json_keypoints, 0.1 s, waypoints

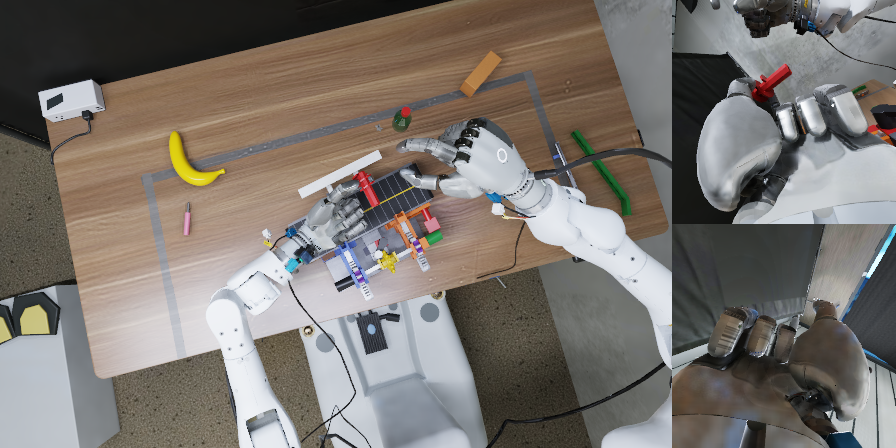R 536 -51 470, 48 78 -40, -63 -1 -77, 34, tips -64 -142 230, -61 -185 230, -28 -145 132, -7 -147 129, 13 -153 122. L 546 5 327, 7 -68 73, 9 -73 -68, 26, tips -66 150 217, -68 189 220, -33 152 123, -12 154 120, 8 159 113. Camera 404 98 1133, 10 -3 -99, -28 -96 0
{"right": {"points": [478.4, -144.1, 518.3, 553.2, -50.2, 491.0, 518.9, -50.8, 449.0], "thumb": [-63.6, -142.5, 230.3], "index": [-61.2, -185.5, 230.1], "middle": [-28.2, -145.3, 131.9], "ring": [-7.1, -146.8, 129.0], "little": [12.7, -152.8, 121.9]}, "left": {"points": [537.1, 86.6, 239.5, 548.1, -11.4, 311.7, 544.1, 22.1, 343.0], "thumb": [-66.1, 150.1, 216.9], "index": [-68.3, 188.8, 219.6], "middle": [-32.6, 151.7, 122.7], "ring": [-11.7, 153.7, 120.4], "little": [8.2, 159.4, 113.2]}}

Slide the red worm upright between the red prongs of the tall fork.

{"right": {"points": [471.7, -127.6, 517.1, 547.2, -33.7, 490.9, 517.7, -40.1, 443.4], "thumb": [-63.5, -142.8, 230.2], "index": [-60.9, -184.8, 230.0]}, "left": {"points": [536.8, 90.0, 234.8, 546.3, 0.7, 315.0, 544.6, 15.1, 328.7], "thumb": [-66.2, 149.8, 217.0], "index": [-68.3, 188.7, 219.6], "middle": [-32.7, 151.8, 122.5]}}
